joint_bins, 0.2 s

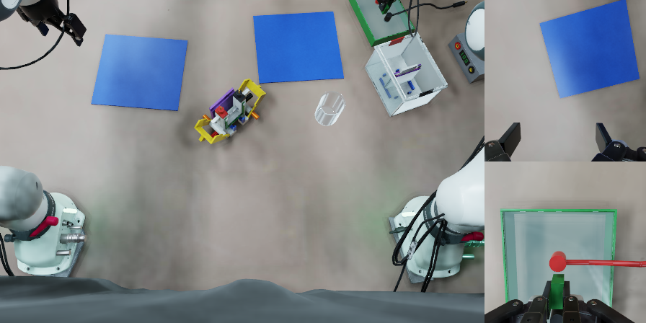R joints 6 37 0 -97 -1 134 -14, 675 -453 75, 0 0 -100, 33 -94 0, 15. L joints -6 -26 -8 -144 -3 118 7, 398 434 293, 0 0 -100, -32 -95 0, 88. Camera -172 1 1146, 29 0 -96, 1 -100 1

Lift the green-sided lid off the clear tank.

128 128 128 128 128 128 128 0 128 128 128 128 128 128 128 255
